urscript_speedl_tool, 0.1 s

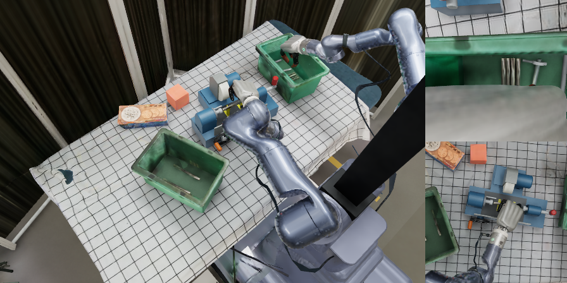R 333 942 975, -3 99 -15, -47 11 88, 26, tips -12 95 117, -28 117 143, -27 72 89, -41 85 76, -54 84 63. L 114 927 750, -2 99 17, -2 -17 99, 26, tips 1 99 113, 18 123 136, 22 85 85, 38 88 75, 62 88 84. Camera 1081, 0 85 53, 100 0 0

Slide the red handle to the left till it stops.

speedl(in_tool([0.066, -0.022, -0.054, -0.04, -0.06, -0.04]), a=5) # right
rq_move(166) # right
set_thumb([0.000, 0.000, 0.000]) # right
set_index([0.000, 0.000, 0.000]) # right
set_middle([0.000, 0.000, 0.000]) # right
set_ring([0.000, 0.000, 0.000]) # right
set_little([0.000, 0.000, 0.000]) # right
speedl(in_tool([-0.019, -0.018, -0.003, 0.11, 0.22, 0.23]), a=5) # left
rq_move(170) # left
set_thumb([0.000, 0.000, 0.000]) # left
set_index([0.000, 0.000, 0.000]) # left
set_middle([0.000, 0.000, 0.000]) # left
set_ring([0.000, 0.000, 0.000]) # left
set_little([0.000, 0.000, 0.000]) # left
